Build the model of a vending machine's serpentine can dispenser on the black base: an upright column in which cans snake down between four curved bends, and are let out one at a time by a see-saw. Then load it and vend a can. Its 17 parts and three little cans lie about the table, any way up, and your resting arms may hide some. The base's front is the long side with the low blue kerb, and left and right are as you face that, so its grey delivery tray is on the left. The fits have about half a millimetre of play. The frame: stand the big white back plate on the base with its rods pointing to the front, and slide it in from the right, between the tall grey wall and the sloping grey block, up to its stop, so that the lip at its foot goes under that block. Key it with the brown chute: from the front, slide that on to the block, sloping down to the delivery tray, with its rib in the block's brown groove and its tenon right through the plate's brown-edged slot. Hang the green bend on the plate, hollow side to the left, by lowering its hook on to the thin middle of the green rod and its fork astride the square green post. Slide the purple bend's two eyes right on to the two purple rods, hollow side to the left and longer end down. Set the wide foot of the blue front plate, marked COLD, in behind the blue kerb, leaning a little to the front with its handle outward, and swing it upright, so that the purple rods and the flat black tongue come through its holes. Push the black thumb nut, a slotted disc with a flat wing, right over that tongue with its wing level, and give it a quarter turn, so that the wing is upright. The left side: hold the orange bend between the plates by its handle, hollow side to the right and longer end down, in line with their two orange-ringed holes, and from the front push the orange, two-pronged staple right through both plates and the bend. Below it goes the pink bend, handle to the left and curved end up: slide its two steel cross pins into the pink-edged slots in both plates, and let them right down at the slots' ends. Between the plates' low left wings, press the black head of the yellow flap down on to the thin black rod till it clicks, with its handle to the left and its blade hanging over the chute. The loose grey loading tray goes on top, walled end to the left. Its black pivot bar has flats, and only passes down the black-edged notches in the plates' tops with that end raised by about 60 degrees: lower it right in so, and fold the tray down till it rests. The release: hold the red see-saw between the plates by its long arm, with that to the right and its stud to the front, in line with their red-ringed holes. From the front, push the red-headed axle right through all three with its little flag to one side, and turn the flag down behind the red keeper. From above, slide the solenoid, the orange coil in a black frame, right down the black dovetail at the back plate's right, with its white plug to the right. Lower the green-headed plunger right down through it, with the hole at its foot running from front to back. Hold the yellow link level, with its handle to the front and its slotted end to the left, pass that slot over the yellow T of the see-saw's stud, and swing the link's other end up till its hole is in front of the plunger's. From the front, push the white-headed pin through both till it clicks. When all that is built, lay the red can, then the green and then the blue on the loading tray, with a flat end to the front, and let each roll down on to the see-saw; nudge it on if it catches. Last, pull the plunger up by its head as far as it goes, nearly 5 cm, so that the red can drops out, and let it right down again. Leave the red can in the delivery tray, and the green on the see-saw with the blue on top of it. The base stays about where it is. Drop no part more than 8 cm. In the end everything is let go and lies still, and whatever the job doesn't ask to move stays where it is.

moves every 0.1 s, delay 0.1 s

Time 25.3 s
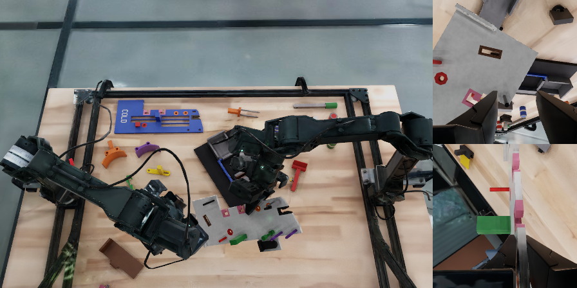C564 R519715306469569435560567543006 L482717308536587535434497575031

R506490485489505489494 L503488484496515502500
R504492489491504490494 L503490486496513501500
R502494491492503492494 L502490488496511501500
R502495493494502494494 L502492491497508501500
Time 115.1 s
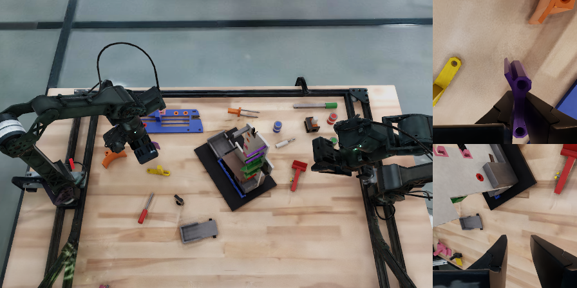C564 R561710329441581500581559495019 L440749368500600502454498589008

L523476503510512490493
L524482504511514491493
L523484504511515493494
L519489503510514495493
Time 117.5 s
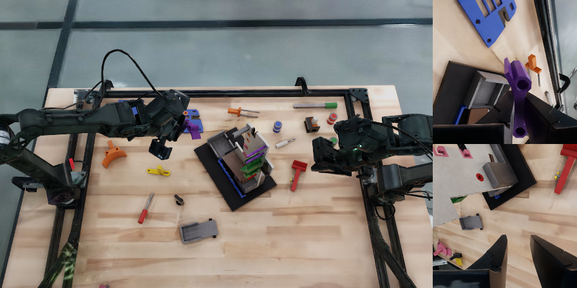C564 R561710329441581500581559495019 L478726374549574546539434565008

L517485497516512500494
L517483496516512500494
L516482496516512499494
L516482496517511499494
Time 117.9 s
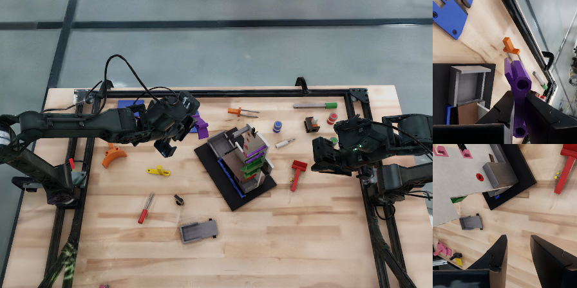C564 R561710329441581500581559495019 L485720373558563552548422541008

L516480494517511499494
L515480493517510500494
L514480493518509500494
L514478492518509500494
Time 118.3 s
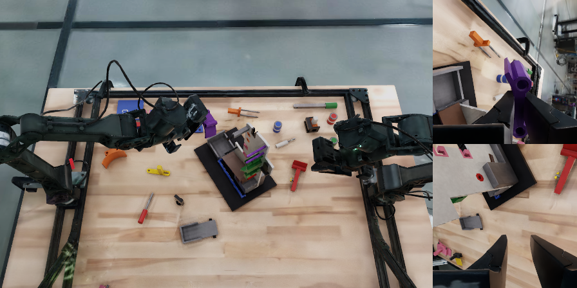C564 R561710329441581500581559495019 L492712371566550555552416514008

L513479491518509500494
L512478491518508500494
L511477490519507500494
L510477490519506500494
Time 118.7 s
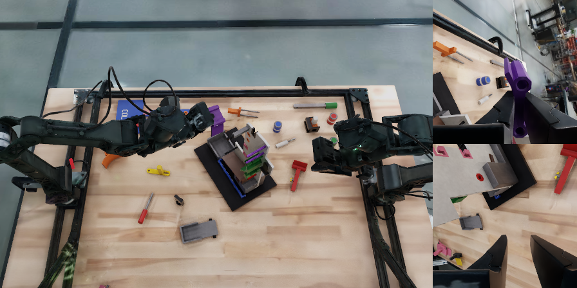C564 R561710329441581500581559495019 L497703367574536558552416486008

L509476489519505500494
L507475487519505500494
L506475487520504500494
L505475487520503499494
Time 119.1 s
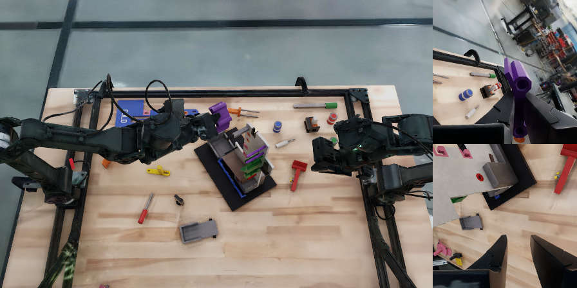C564 R561710329441581500581559495019 L501693363578520559550424459008

L504473485520502499494
L502473485520501500494
L500474485520500500494
L498474485520499500494
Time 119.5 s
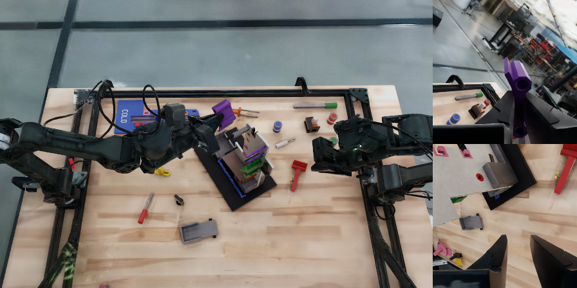C564 R561710329441581500581559495019 L503682357581503559548438438008

L497474483519498500494
L495474483519498501494
L495478479519497502494
L496481476519496503494
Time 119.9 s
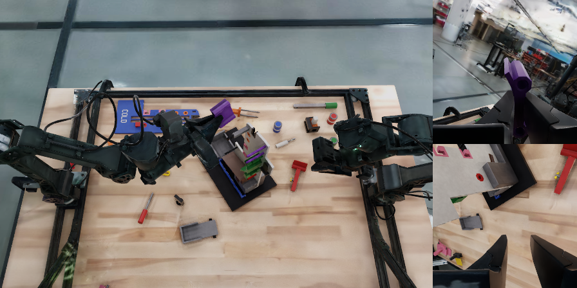C564 R561710329441581500581559495019 L502671350580487559550458424008

L499493479513498503494
L502503485507500504494
L504507488504501504494
L504507488504500504494
